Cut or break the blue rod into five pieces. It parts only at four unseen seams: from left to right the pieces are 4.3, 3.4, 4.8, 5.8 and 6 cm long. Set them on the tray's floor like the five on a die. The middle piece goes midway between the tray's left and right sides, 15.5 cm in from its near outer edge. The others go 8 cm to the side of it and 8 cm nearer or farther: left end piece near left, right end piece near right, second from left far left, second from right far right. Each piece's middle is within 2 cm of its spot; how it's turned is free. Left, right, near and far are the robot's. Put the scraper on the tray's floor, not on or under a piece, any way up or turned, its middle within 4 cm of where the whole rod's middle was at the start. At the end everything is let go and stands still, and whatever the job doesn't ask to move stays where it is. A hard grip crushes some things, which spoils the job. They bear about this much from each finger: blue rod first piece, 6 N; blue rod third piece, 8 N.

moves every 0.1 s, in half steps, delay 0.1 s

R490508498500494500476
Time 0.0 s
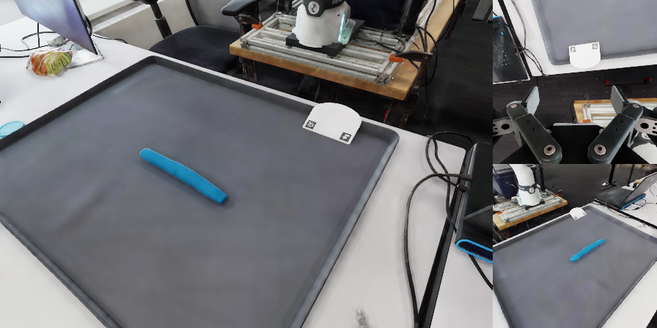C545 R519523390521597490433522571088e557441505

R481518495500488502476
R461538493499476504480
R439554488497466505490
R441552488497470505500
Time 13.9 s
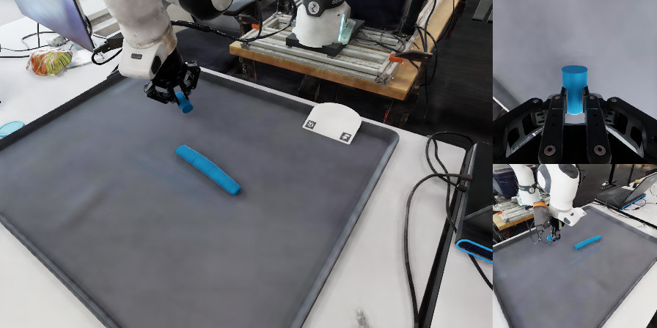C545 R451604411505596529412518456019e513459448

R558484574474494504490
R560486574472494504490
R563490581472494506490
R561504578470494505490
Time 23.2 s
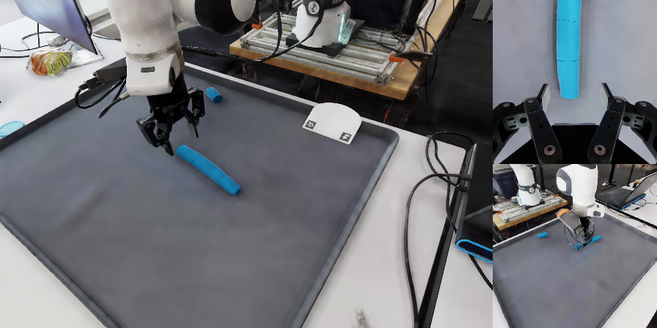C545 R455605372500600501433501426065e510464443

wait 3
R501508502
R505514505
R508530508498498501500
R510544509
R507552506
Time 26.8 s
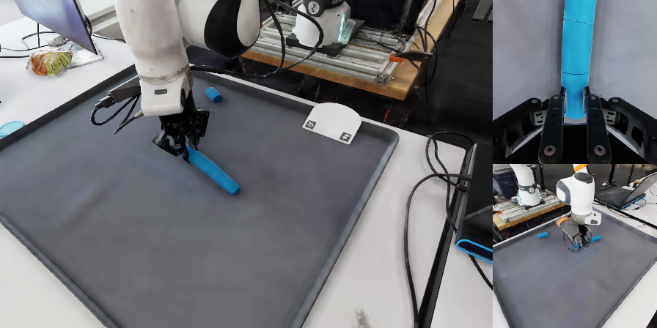C545 R457615374503600504433504426022e507470440

R499478496534502477490
R496476491536502478490
R494480490536510488490
R493486488535518498490
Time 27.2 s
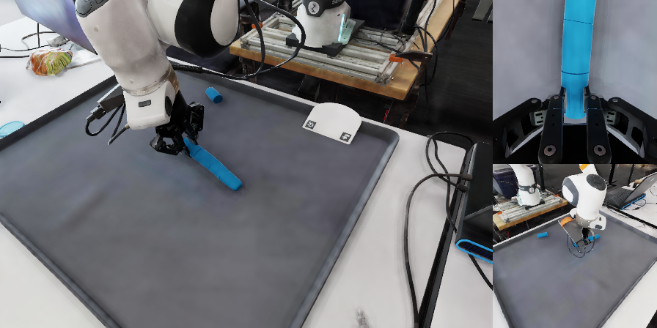C545 R458612376516597520435525428022e505474437

R495494488536526511490
R496496489537532517490
R499496487538534521490
R497494487538534523490
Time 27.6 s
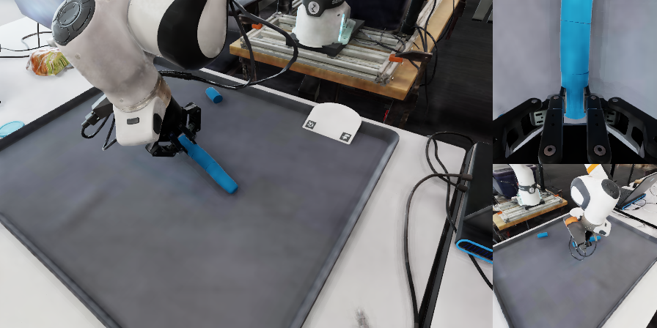C545 R458611377518592534428536441022e505480432

R493496486538534523490
R491498486537536525490
R492500484531532524490
R492502484527526523490
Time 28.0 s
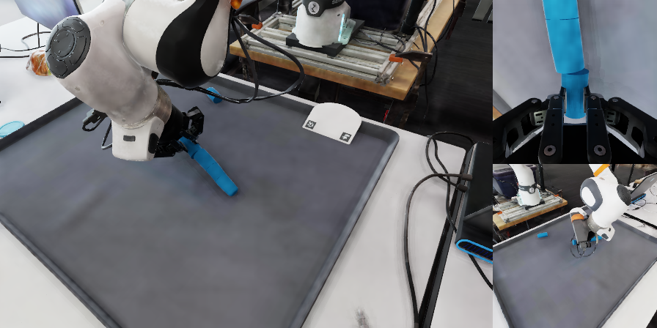C545 R458611377518587547417539460022e506487427

R493498486519516517490
R493494486513510513490
R495490488508506510490
R496488491506506510490
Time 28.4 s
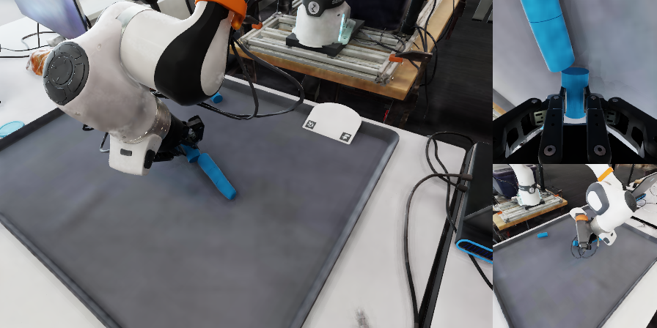C545 R458612376518584552413538468022e506493424

R500488492506504510490
R501488494506504508490
R501490494504502507490
R501494496503502505490
